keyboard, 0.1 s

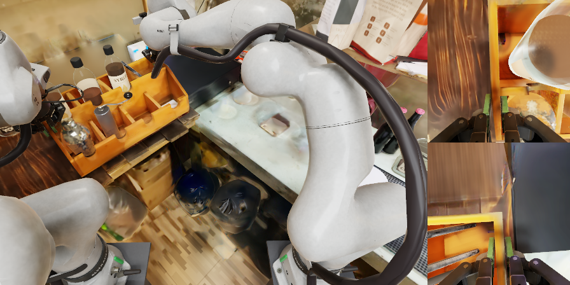R -226 521 888, -26 92 29, 73 -1 68, 12. L -494 524 514, -24 94 24, 72 0 69, 12. Camera 683, 0 75 66, 100 0 0

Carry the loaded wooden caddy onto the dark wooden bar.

R> f2 x12 L> f2 x12
